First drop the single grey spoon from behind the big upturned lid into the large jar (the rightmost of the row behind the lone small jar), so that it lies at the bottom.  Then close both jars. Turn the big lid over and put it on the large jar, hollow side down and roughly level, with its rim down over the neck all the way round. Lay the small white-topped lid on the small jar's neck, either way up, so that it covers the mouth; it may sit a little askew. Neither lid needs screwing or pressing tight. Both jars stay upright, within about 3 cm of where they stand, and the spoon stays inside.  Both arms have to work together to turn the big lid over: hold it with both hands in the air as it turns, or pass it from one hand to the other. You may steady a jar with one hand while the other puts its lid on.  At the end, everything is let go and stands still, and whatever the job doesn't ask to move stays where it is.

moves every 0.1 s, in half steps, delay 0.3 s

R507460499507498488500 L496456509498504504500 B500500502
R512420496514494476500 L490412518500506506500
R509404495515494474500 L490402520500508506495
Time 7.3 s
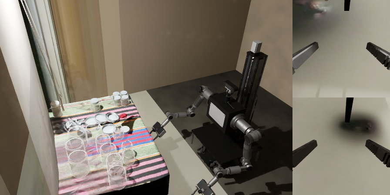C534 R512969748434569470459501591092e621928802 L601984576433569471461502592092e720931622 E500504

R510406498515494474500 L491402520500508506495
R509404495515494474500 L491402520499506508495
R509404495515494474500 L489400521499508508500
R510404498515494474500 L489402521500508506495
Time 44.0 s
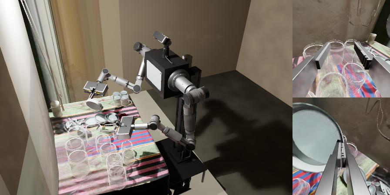C534 R398761616469531410405501533002e483771681 L432768575404514522520481596045e570790557 E500552

L488448612525508508500e486488584
L496476540512502503500e496494531
L499496506
hold
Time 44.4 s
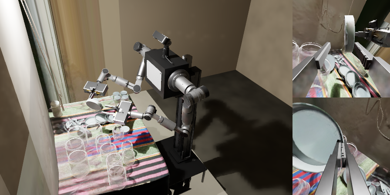C534 R398761616469531410405501533002e483771681 L428759607406501533530461587045e567790577 E500552

hold
hold
L486502502e488498501
L461506508e468494502
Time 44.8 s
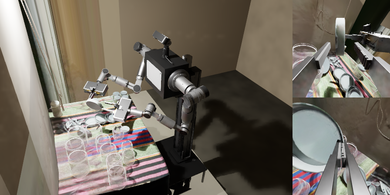C534 R398761616469531410405501533002e483771681 L428760608406500533530460587045e565789580 E500552

L458504509e463494502
L480498504e481496502
L496496500
hold
hold
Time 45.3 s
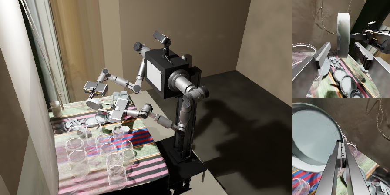C534 R398761616469531410405501533002e483771681 L422761609406500533530460587045e562789581 E500552

hold
L500500500500500500464
L500498500500500500464
L500498500500500500475
L500500500499500502488
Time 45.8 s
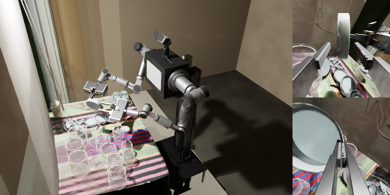C534 R398761616469531410405501533002e483771681 L422761609406500533530460587034e561789581 E500552

L500500500499500502490
L500498500500500500490
L500500500500500500490
hold
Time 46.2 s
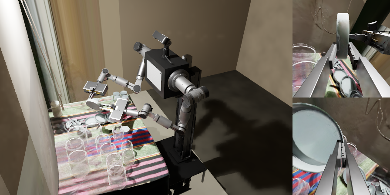C534 R398761616469531410406500533002e483771681 L422761609406500533530460587020e561789581 E500552

hold
hold
hold
R501500498500500500517
R500500500500500500517
R500498500500500500510
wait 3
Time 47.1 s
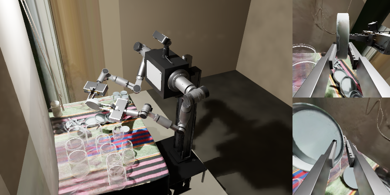C534 R398761616469531410405501533017e483771681 L422761609406500533530460587020e561789581 E500552

R505486518500500500509
R511470532500500500509
R511466537499500502523
R511468537499500502519
R512470535500500500533
R512470535500500500524
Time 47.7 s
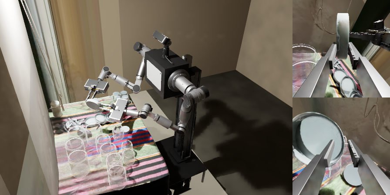C534 R401756621470531410405500532035e481771682 L422761609406500533530460587020e561789581 E500552

R510468534500500500537
R510468534500500500525
R506482519502500501513
R500496504
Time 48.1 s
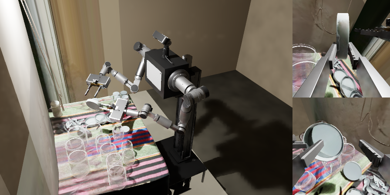C534 R403750628470531410405501532078e477771683 L422761609406500533530460587020e561789581 E500552

hold
hold
hold
L499502502493500501490e497500496
